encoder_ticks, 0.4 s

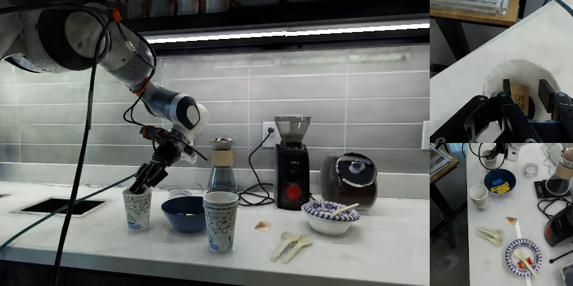R joints 26 40 5 -78 12 74 22, 421 325 115, -71 -12 -70, -17 99 0, 38. Camera 250 -418 325, 51 85 -9, 86 -52 -1
2343,2498,2106,1164,2187,2892,2294,38

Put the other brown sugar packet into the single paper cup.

2345,2486,2104,1152,2181,2898,2290,39
